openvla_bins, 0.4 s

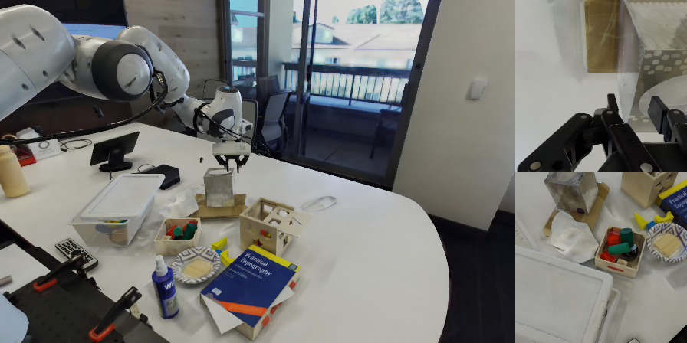R -99 -6 1109, 0 76 65, -100 1 -1, 36. Camera 658, 0 -90 -43

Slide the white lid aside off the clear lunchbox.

88 122 112 118 127 128 133
